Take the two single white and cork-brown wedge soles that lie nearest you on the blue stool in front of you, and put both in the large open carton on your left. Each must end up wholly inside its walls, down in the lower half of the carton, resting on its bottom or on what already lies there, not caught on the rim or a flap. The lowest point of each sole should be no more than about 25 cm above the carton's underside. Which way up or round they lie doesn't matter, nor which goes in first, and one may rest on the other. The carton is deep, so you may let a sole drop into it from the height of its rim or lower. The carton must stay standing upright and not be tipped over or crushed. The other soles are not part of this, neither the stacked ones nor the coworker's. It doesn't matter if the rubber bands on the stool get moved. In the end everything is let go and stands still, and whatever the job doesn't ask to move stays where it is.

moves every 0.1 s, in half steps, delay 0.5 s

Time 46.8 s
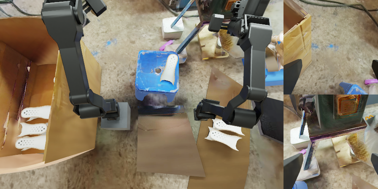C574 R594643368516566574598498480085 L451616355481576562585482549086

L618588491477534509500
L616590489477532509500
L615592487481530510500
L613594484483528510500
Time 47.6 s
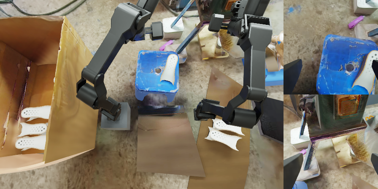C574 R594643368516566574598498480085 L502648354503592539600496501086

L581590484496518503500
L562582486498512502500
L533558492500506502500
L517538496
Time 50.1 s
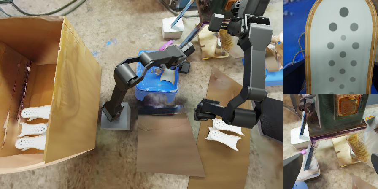C574 R594643368516566574598498480085 L539706350505596528595503470050

hold
hold
hold
hold
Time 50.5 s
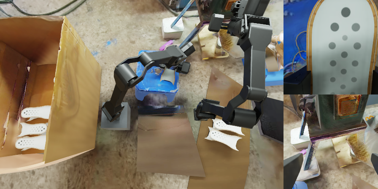C574 R594643368516566574598498480085 L539706350505596528595503470043

hold
L500488500
L500474500
L498440500
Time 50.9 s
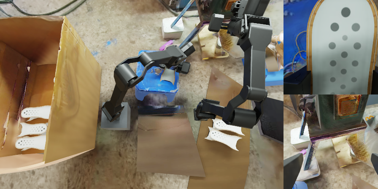C574 R594643368516566574598498480085 L539706350505596528595503470043

L498412502
L475386507500496498490
L451374508500492498490
L426372513503486494490
L414382513505482495490
L401390515505478493490
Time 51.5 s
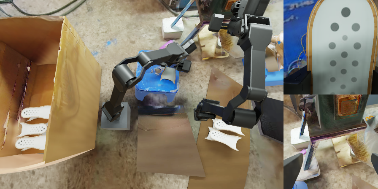C574 R594643368516566574598498480085 L539696350505596528595504470043

L393394516507478491490
L389400514511476489490
L388402512513474490490
L384402509516470488490
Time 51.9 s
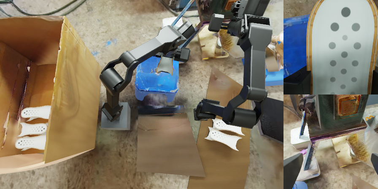C574 R594643368516566574598498480085 L526671352505595530598501479043

L384402507520470488490
L383404503523468491490
L381406501525466491490
L379406496527464493490
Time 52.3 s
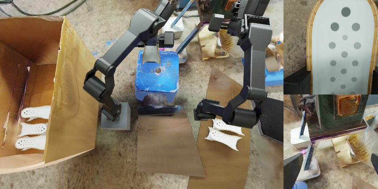C574 R594643368516566574598498480085 L504651355506593537600496496043

L380408492529462494490
L379410484531460498490
L377412482530458500490
L372416475528454504490
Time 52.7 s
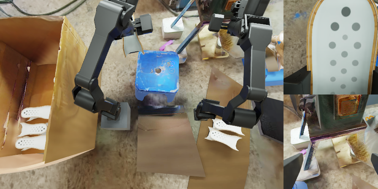C574 R594643368516566574598498480085 L480631356502586551598487517043

L371422471526452505490
L369432467521450507490
L366440462519450507490
L362458458511448506490
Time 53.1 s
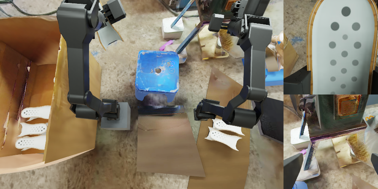C574 R594643368516566574598498480085 L455613354487574566589480540043

L359470451507448505490
L362500448498450500490
L364524444491452495490
L380560444484460484490
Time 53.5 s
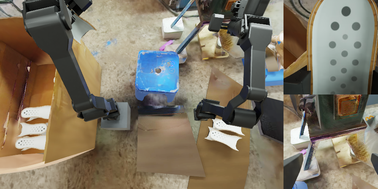C574 R594643368516566574598498480085 L428599347460562567571475565043

L392586444479466477490
L412610446476474469490
L430620451476478465490
L446628451477482461490
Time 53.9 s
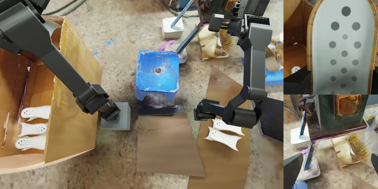C574 R594643368516566574598498480085 L400599337440562549545475586043

L456632452479484459490
L469616458483488463490
L478600465486492468490
L488562480491496479490
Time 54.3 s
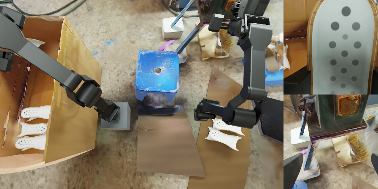C574 R594643368516566574598498480085 L381619326446580526521483596043

L494536487496496487490
L499514494499498496540
L499508496500500498540
L498504500500500500540
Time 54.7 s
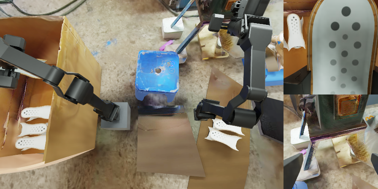C574 R594643368516566574598498480085 L373643317467594511510491599043

L500502500500500500520
hold
hold
hold
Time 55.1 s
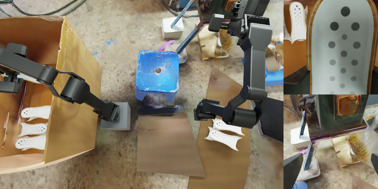C574 R594643368516566574598498480085 L372648315472596509507493599066

hold
hold
hold
L501490504501500504500
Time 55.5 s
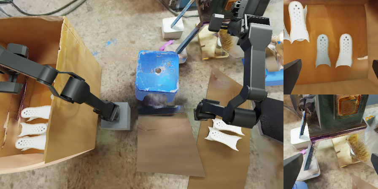C574 R594643368516566574598498480085 L372649316473596509508493599086

L503480506501502506500
L506458515504504513500
L512440520508504519500
L519418527513506526500
L522404531514508530500
L522410529514510528500
L523426525511508524500
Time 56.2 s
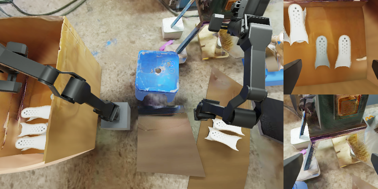C574 R594643368516566574598498480085 L373645317469594511509492599086

L516454516508506515500
L513468512505504509500
L505486505
L502496502
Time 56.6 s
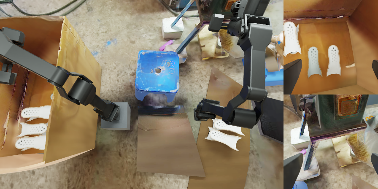C574 R594643368516566574598498480085 L378627323452585521517486597086

hold
hold
hold
hold
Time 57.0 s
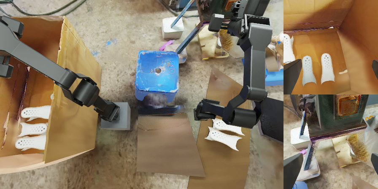C574 R594643368516566574598498480085 L380620325447581526521483596086

hold
hold
hold
hold
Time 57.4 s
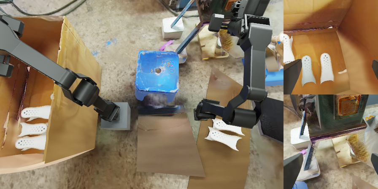C574 R594643368516566574598498480085 L380620325447581525521483596086

hold
hold
hold
hold
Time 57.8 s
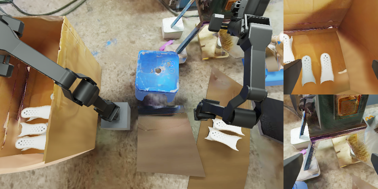C574 R594643368516566574598498480085 L380620325447581525521483596086

hold
hold
